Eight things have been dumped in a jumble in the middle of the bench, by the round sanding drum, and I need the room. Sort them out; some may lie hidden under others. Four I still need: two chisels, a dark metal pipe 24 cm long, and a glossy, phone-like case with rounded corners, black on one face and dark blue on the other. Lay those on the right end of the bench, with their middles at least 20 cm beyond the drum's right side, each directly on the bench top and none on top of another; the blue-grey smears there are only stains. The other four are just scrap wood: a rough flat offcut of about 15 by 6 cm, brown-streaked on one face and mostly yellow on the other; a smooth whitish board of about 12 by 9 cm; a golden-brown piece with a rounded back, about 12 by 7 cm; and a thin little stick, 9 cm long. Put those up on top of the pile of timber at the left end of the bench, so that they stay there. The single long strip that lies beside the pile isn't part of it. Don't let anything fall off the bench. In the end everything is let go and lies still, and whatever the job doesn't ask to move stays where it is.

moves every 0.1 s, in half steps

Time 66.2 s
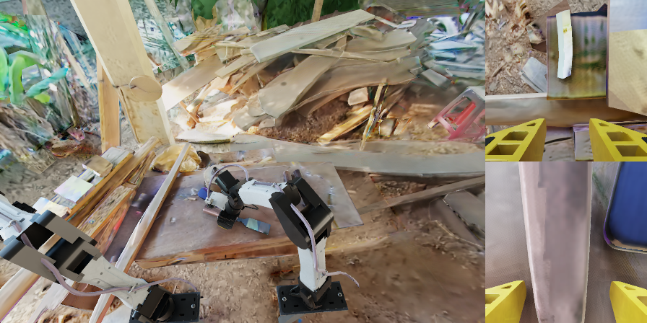C550 R478711352469595510533500594061 L329666320467593514540501592032

hold
hold
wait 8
R500500500500498500460
R500500500500498500460
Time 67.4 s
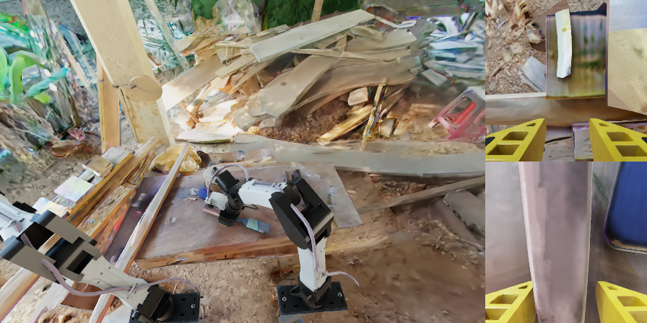C550 R478711352469595510533500595041 L329667320467593514540500592032

R500500500500500500460
R500500500498500500470
R500500500498500500470
R500500500500500500470
R492476509503500505490
R485454518507500507490
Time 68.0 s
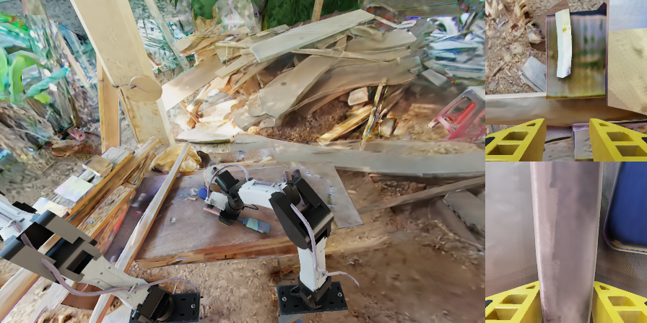C550 R478711352469595510533500595031 L329667320467593514540500592032

R490406531512504510490
R493358550519510518490
R545350563518526515490
R601358569512544510490
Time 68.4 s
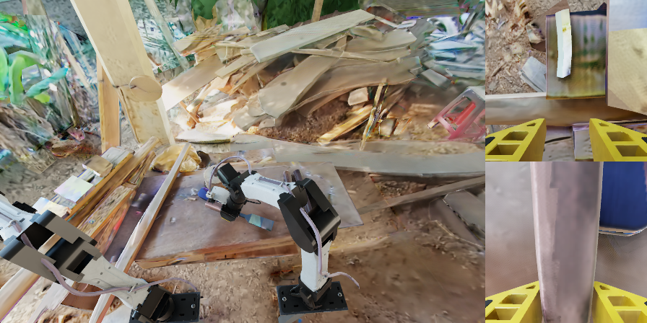C550 R484701353472595510538502592031 L329667320467593514540500592032

R646398569505554505490
R654432567504554503490
R651450566506550501490
R649456562508546501490
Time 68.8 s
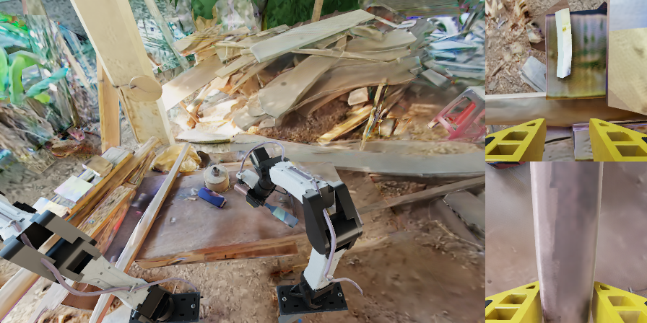C550 R510695363477596513564505576031 L329667320467593514540500592032

R649458562510544502490
R651456562512544500490
R651454564513544498490
R649452572513544498490
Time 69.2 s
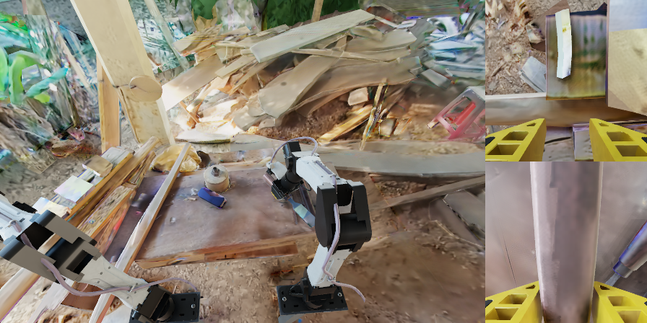C550 R536694370482597517583505556031 L329667320467593514540500592032

R652456579513544496490
R657466575511542496490
R658480568507540495490
R659486564505540493490
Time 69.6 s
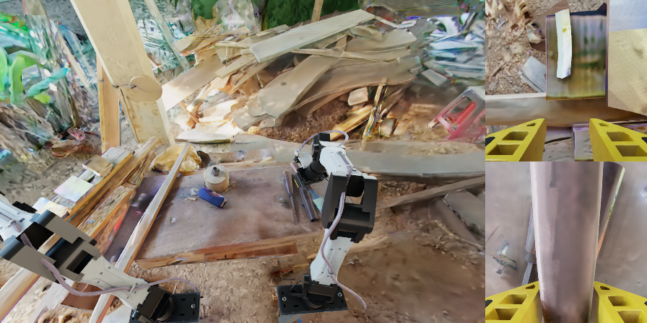C550 R561694380488597521594505533031 L329667320467593514540500592032

R630526536495534495490
R600562508486530497490
R563574501491526496490
R543566512501526494490
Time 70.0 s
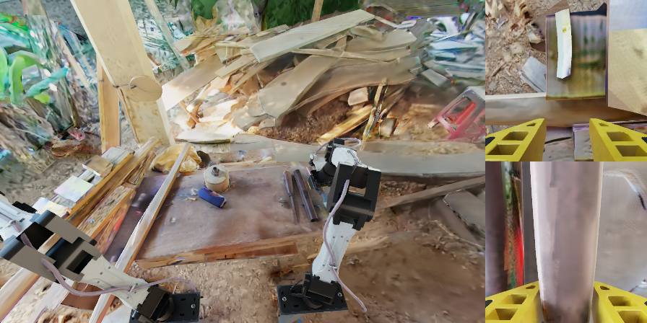C550 R574705382491598515598506520031 L329667320467593514540500592032

R531538522512518492490
R526524525514514492490
R523508518511508494490
R519498506505508497490
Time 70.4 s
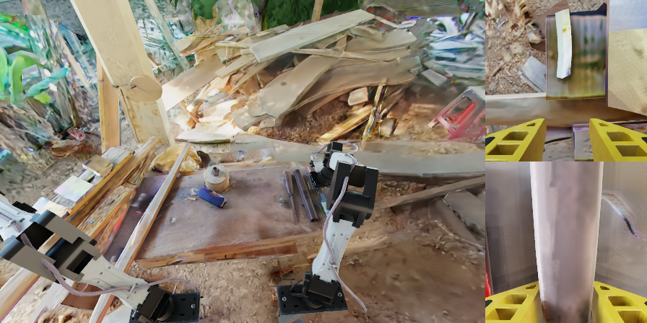C550 R577711387495597523599502515031 L329667320467593514540500592032

R515494497501506496490
R515494497501506496490
R515494497501506496490
R515494497500506498490
R515494497
R513494498
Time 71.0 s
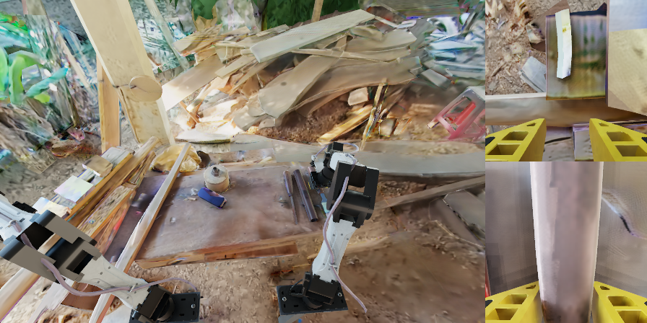C550 R577711387495597523599502513031 L329667320467593514540500592032

R509494498
R504494501
R502494500
R502494500
R502496500
R502496500
R502496500
R502496500
R502496500
R500496500
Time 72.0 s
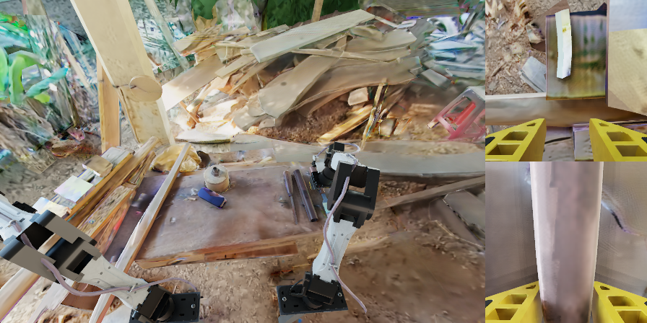C550 R578711386496597523599501512031 L329667320467593514540500592032

R500496502
R498496502
R498496502
R498496502
R498496502
R498496502
R498496502
R498502498
R497510495500498500490
R498510498
R500508502502500500490
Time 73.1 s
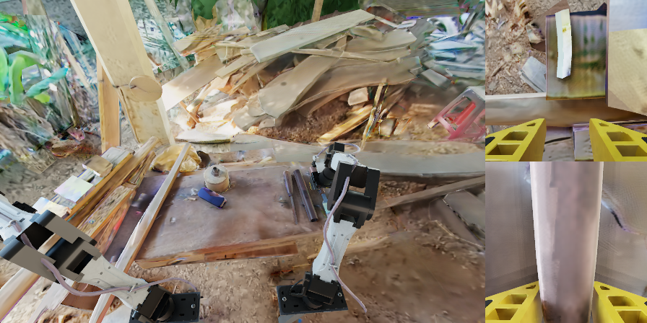C550 R578711386496597523599501512031 L329667320467593514540500592032

R499504504502500500516
R499502504502500500516
R504460521509500498514
R509420538517500495500
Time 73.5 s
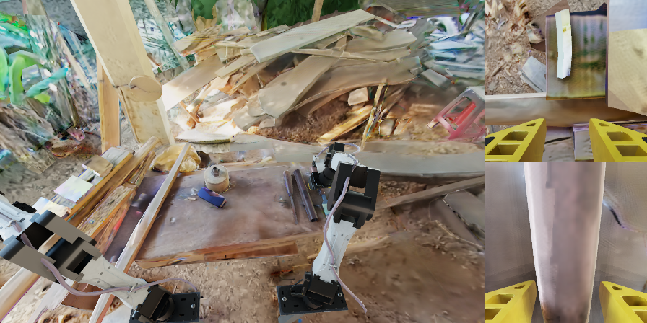C550 R579710386497597523599501512046 L329667320467593514540500592032

R490380535521492496500
R466354528523486496500
R405394487509472504500
R347446460498456510500
